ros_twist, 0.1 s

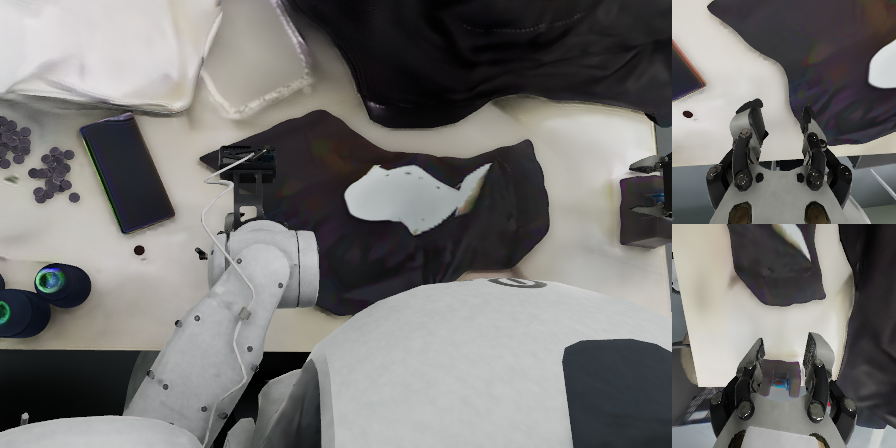R 299 -467 150, 9 48 -87, 99 0 10, 56. L 238 94 60, 31 -11 -94, 3 -99 12, 48. Camera 110 203 858, 17 -26 -95, -3 -96 26

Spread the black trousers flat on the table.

right_twist: {linear: {x: 0.000, y: 0.000, z: 0.000}, angular: {x: 0.00, y: 0.00, z: 0.00}}
right_gripper: {position: 0.056}
left_twist: {linear: {x: -0.007, y: 0.121, z: -0.007}, angular: {x: 0.04, y: 0.25, z: 0.19}}
left_gripper: {position: 0.043}
